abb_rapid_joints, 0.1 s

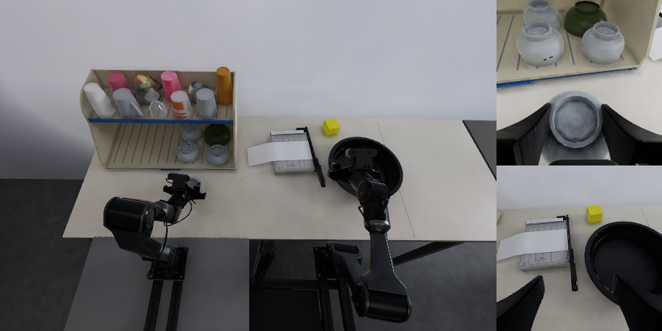R joints -7 50 -44 9 40 -11, 261 -322 281, 76 -2 -65, -2 -100 0, 80. L joints -8 87 -8 2 -39 0, 291 244 88, 79 -16 -59, -20 -98 -1, 56. Camera -181 33 1017, 52 -2 -86, -1 -100 2
T_ROB_R: MoveAbsJ [-6.8,49.9,-44.1,8.7,40.0,-11.3], vmax, fine, tool0;
T_ROB_R: g_MoveTo 79.8;
T_ROB_L: MoveAbsJ [-8.1,87.1,-8.1,1.8,-38.6,0.1], vmax, fine, tool0;
T_ROB_L: g_MoveTo 55.5;

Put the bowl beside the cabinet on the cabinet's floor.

T_ROB_R: g_MoveTo 80.6;
T_ROB_L: MoveAbsJ [-7.8,86.0,-8.5,2.5,-39.5,-0.6], vmax, fine, tool0;
T_ROB_L: g_MoveTo 14.1;
